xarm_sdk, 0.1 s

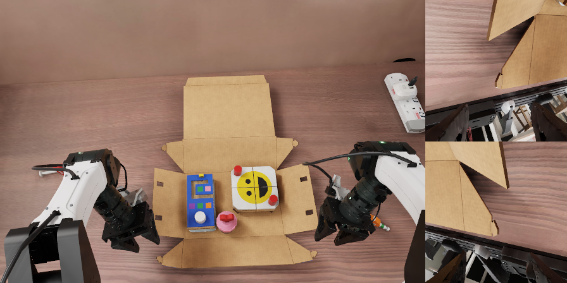R 194 -201 98, -38 39 -84, -23 -92 -33, 44. L 200 207 98, -39 -39 -83, 21 -92 33, 51. Camera 10 55 898, 49 -1 -87, -4 -100 -1
right.set_servo_cartesian([193.6, -201.2, 98.1, -158.4, 26.1, -4.0])
right.set_gripper_position(387)
left.set_servo_cartesian([200.2, 207.3, 98.1, 158.2, 26.4, 2.7])
left.set_gripper_position(444)

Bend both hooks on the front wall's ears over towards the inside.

right.set_servo_cartesian([193.6, -201.2, 98.1, -158.5, 26.0, -3.9])
right.set_gripper_position(398)
left.set_servo_cartesian([198.8, 204.9, 96.9, 158.0, 26.2, 2.0])
left.set_gripper_position(437)
